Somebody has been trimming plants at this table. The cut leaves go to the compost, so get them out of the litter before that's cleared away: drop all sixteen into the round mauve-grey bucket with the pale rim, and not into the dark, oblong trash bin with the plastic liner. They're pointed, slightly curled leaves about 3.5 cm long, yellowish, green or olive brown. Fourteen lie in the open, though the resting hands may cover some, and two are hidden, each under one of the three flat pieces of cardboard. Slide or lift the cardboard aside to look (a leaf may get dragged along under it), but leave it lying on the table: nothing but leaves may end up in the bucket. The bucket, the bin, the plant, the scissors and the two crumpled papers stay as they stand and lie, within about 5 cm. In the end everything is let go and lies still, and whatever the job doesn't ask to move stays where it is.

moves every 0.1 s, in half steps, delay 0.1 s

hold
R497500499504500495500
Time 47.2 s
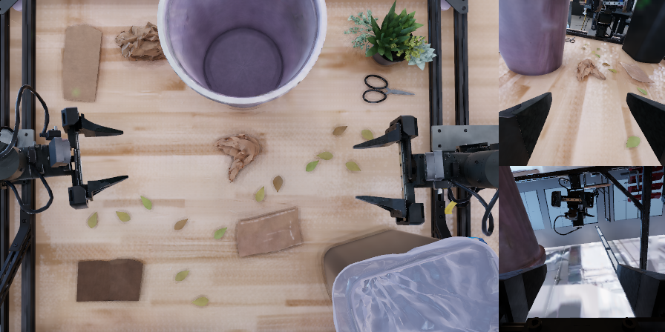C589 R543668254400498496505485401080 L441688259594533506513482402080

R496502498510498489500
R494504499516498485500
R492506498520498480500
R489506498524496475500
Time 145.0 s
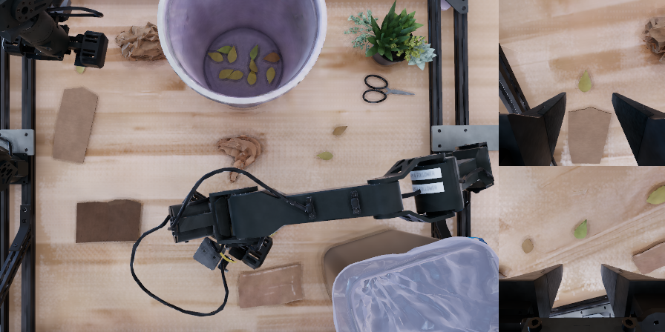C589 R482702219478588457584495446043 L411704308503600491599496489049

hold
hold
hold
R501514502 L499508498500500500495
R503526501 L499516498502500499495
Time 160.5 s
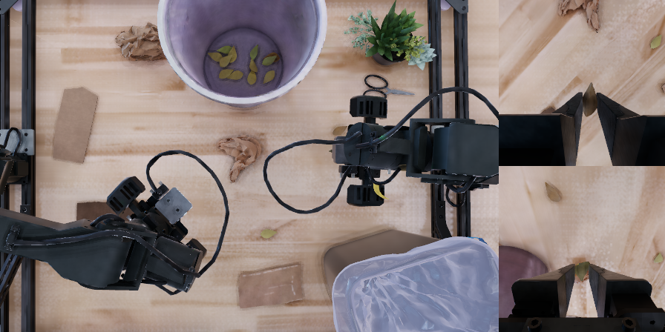C589 R541681263458591504496502400015 L466681232523597509572490431014

R491408513508502509490 L522410576508498479490
R485416521507502507490 L525416584508498479490
R478426533509502506490 L526424593508498479490
R473430539509502506490 L527430594508498479490
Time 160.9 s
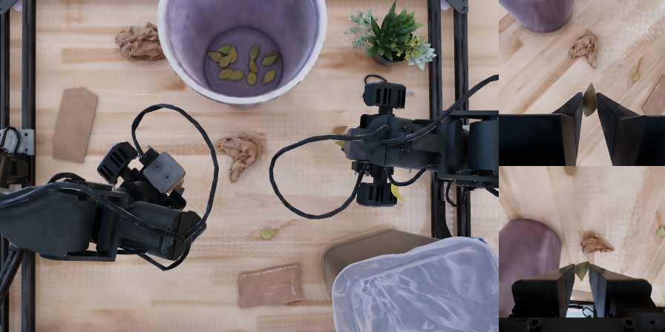C589 R539663267453588509494507400015 L471663247536592514571483432014

R466434548510502508490 L528432596508498479490
R463436554508502509490 L529434598508498479490
R457436563508502509490 L531436597508500479490
R454436569508502509490 L529434598508500479490
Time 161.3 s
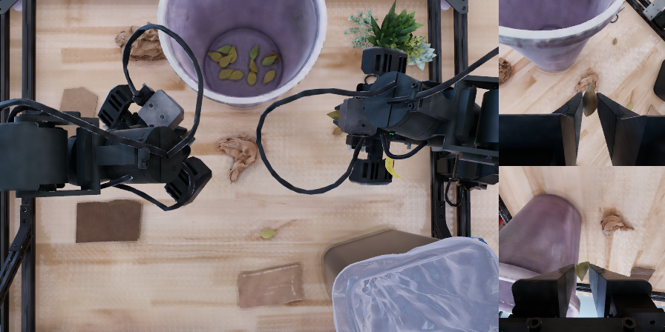C589 R532650277449585515491513401015 L477650267549585519569475432014

R447436577509502511490 L529436598508498479490
R444436580511502510490 L529436598508498479490
R442436584511504510490 L530436599508498479490
R442436584511504510490 L530436599508498479490
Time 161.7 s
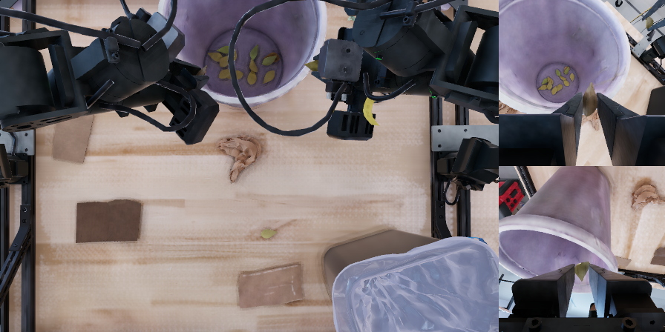C589 R521638292444580522489518402015 L484638287561576523565468431014

R452446573508502509490 L525446581505500482490
R461456558507500507490 L520456565505500485490
R479478530505500504518 L511478533503500493519
R494492509503500501518 L504492510501500497519
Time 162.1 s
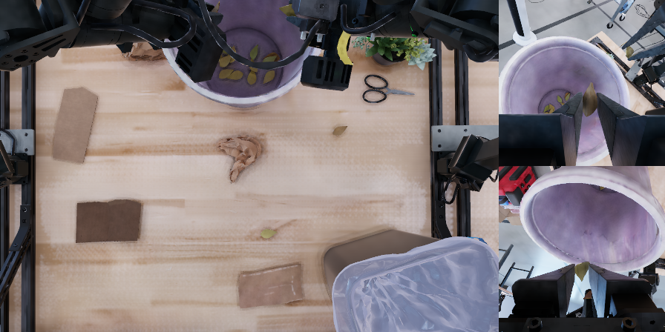C589 R512628306440576526486523404016 L488628303569567526562463431015

R500502500500500500515 L499500498500500500515
hold
hold
hold
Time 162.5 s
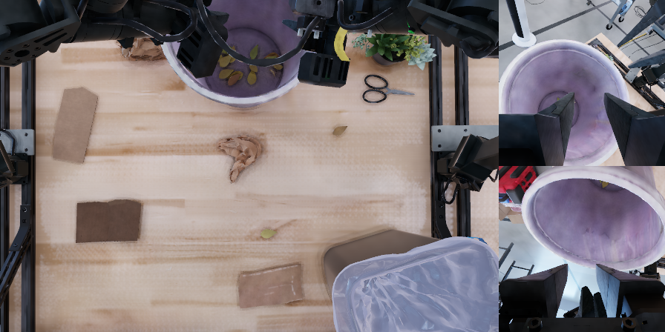C589 R512628306440575527487523404032 L489628303570567526562463431031

hold
R525482484507494500512 L492480469505510497513
R552460467515486502512 L485460439510520494513
R572444452522478505508 L480444413514526491508
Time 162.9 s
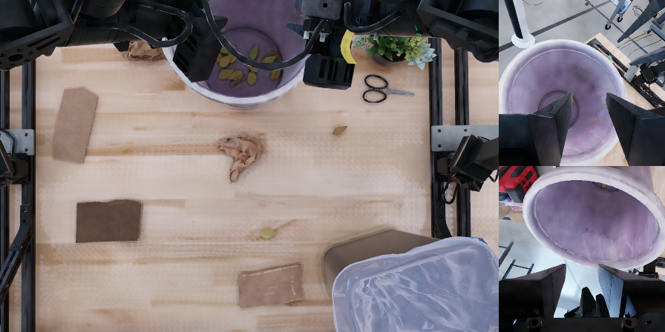C589 R515626304439574527489525404039 L488626300571566525559464428039

R578440448524476504500 L477440408515528490500
R582440446524476504500 L475438405515530490500
R582438446524476504500 L475440405516530492500
R548464467515486502500 L485464443510518494500
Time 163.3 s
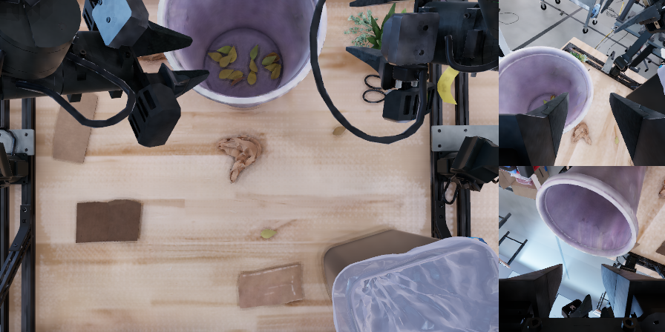C589 R530613294432568528503541409044 L484613281580558516540468414043

R517488489506496501500 L495488482503506498500
R500502500 L500502504
R498504501
hold
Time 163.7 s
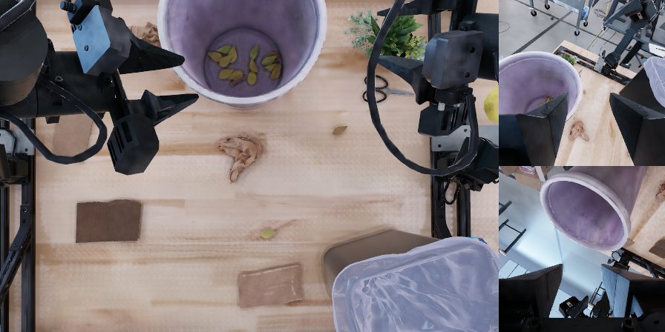C589 R534609291430566528507545411044 L482610276581556513534471411043

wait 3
R503504498499500498500
R509520487497496495500
R518542477495494489500
R527564464494492483500
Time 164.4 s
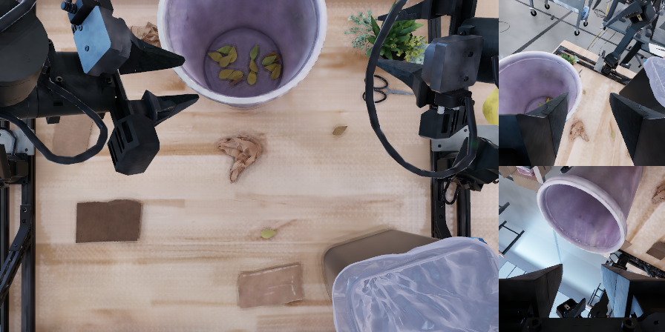C589 R536613289432569526510543410044 L482610276582556513534471411043

R536580456492490479500
R545594452489490476500
R554604451489490476500
R557606452491488475500
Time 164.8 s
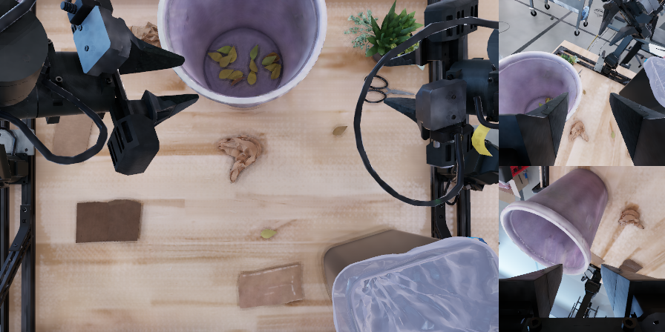C589 R543628281441578518521536409044 L482610276582556513534471411043

R558604454491488475500
R555596460492490477500
R551584468494492480500
R542566476496494486500
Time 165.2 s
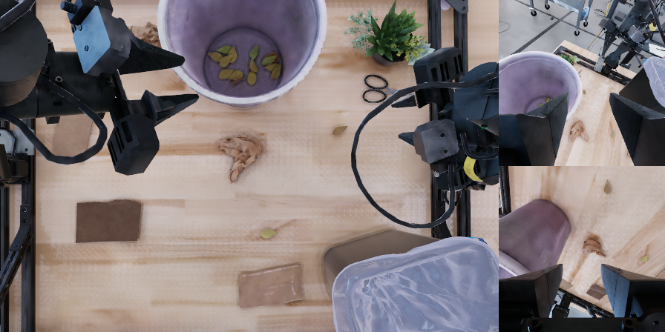C589 R554648272453588509533527409044 L482610276582556513534471411043

R525540487497496492500
R510516494
hold
hold
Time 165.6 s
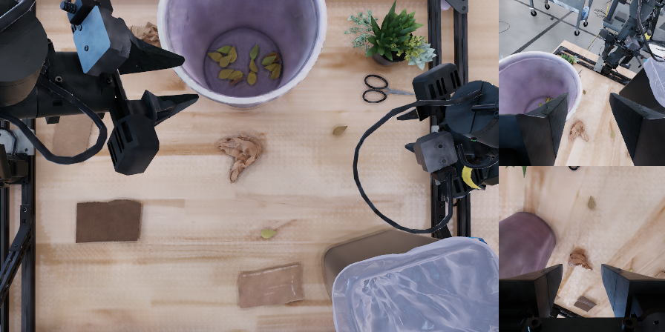C589 R558655270458590507536524410044 L482610276582556513534471411043

hold
hold
R492512503498498497500
R470542509495492492500
R450584518490486485500
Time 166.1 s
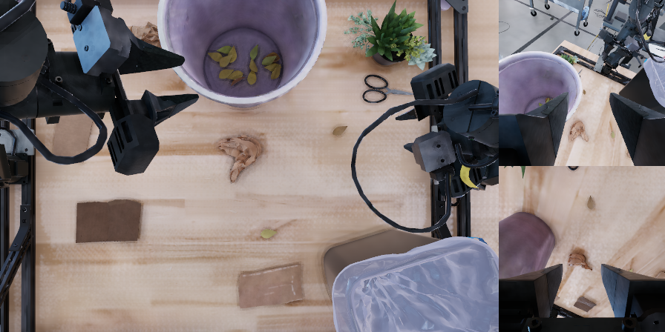C589 R557657270459591506537522410044 L482610276582556513534471411043

R442620528485480484500
R449642532479480485500
R466650529476480489500
R487640520477482493500
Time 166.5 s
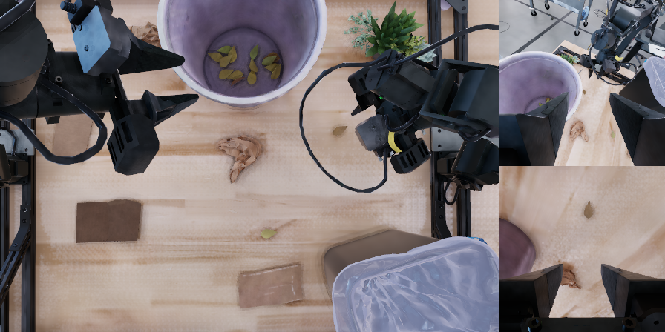C589 R547681276469594490550507413044 L482610276582556513534471411043

R501612513482486497500
R506568506487490499500
R503526501496496500500
R500504500
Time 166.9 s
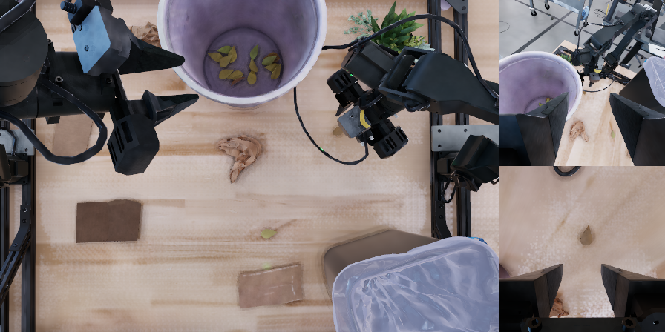C589 R547701278472593476557496418044 L482610276582556513534471411043

hold
hold
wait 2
L519516493499502503500
L563562469499508513500
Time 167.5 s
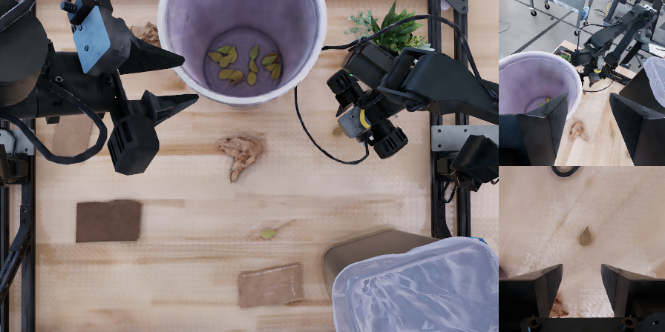C589 R547701278472593477557496418044 L483610276582556513534471411043

L616632433500518526500
L647698392504526536500
L641750353507532541500
L579662400504520526500
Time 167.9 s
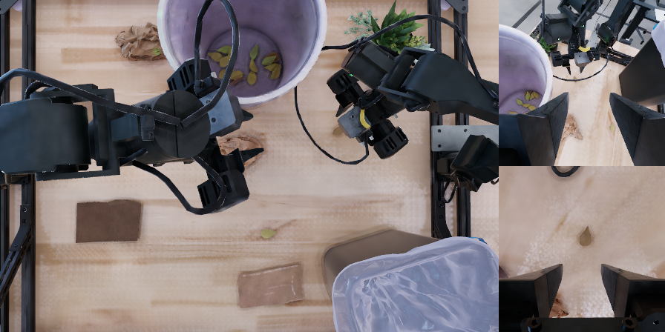C589 R547701278472593477557496418044 L505640259571571503527477406043

L554674387507520526500
L543716359512526530500
L525674387509522525500
L498656404508518521500
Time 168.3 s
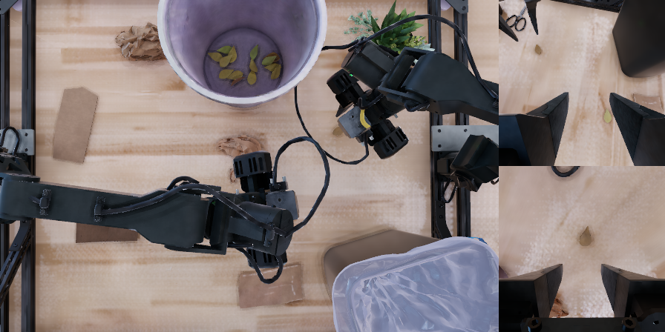C589 R547701278472593477557496418044 L515680233554584497514488402043

L492642413511516517500
L484634415509516518500
L489562464504508510500
L503504501
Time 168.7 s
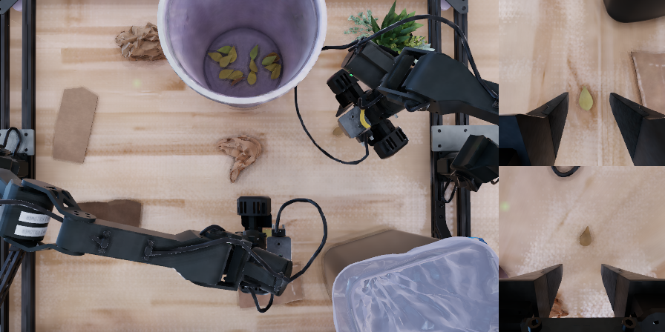C589 R547701278472593477557497418044 L512706218543590497504494400043

L501498502
hold
hold
hold
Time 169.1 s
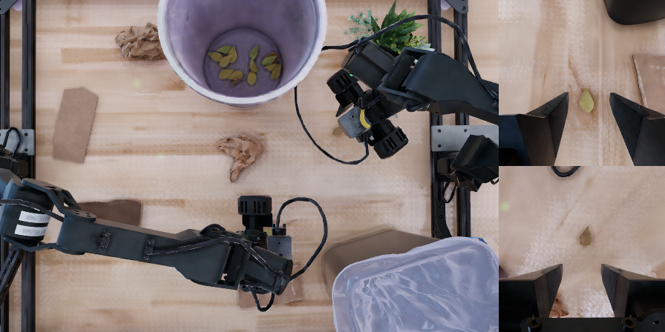C589 R547701278472593477557497418044 L512705218544590497504494400043

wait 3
R499512498 L500508500
R499524498 L500516500
R500530500 L498522501
R501532502 L498524501
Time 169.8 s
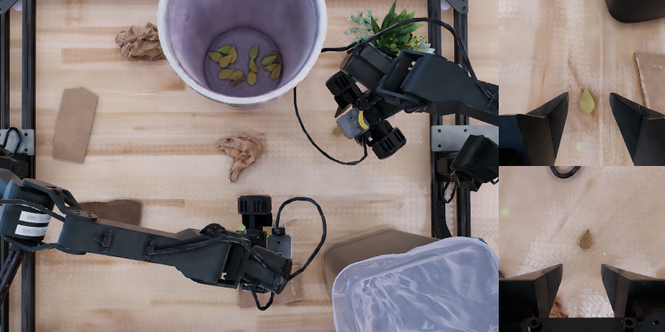C589 R546704278471593477557497418044 L512707218544590497504494400043

R502532499 L497524499
R502522499 L500516500
R500522500 L500514500
R500526500 L498516501
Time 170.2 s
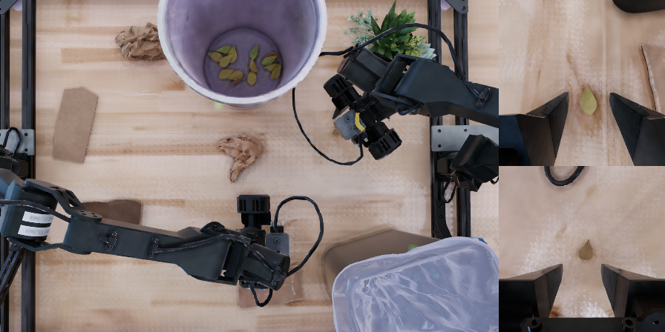C589 R546709278471593477557497418044 L511711218544590497504494400043

R500532500 L498518501
R502522499 L498514501
R500514500 L500512500
R500512500 L500514500
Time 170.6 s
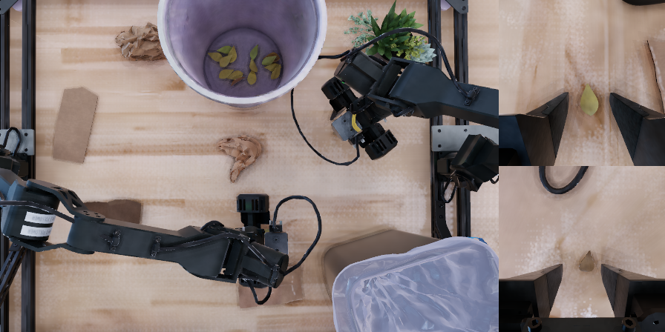C589 R546714278471593477557497418044 L511714218544590497504494400043

R502510499499500498460 L500512500500498500460
R502504499499500498460 L500504500500500500460
R502502499500500500469 L498504501500500500469
R500500500500500500485 L497504499500500500483
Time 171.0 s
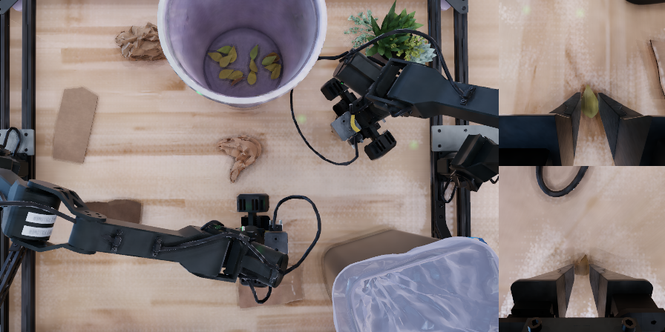C589 R546715278472593476557496418016 L512714219545589497505495400017

R502502499499500498485 L497504499501500502484
R500500500500500500486 L500502500501500502484
R501478502 L500478500
R502454499 L500452500
